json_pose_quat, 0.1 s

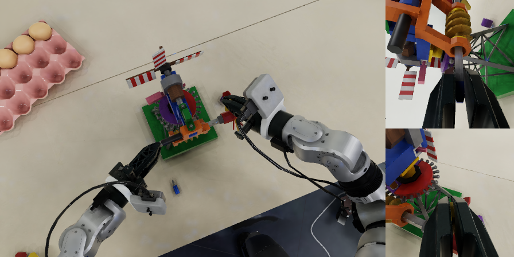R 357 -91 142, 75 51 -41, 52 -85 -11, 2. L 324 60 110, 53 -84 -12, -25 -2 -97, 8. Camera 141 53 829, 26 -9 -96, -33 -94 0
{"right": {"position": [0.357, -0.091, 0.142], "rotation": [0.189, -0.817, -0.201, -0.507], "gripper": 0.002}, "left": {"position": [0.324, 0.060, 0.110], "rotation": [0.114, -0.289, 0.691, -0.653], "gripper": 0.008}}

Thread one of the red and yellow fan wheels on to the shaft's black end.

{"right": {"position": [0.356, -0.081, 0.142], "rotation": [0.195, -0.815, -0.205, -0.506], "gripper": 0.000}, "left": {"position": [0.325, 0.060, 0.110], "rotation": [0.114, -0.290, 0.692, -0.651], "gripper": 0.000}}
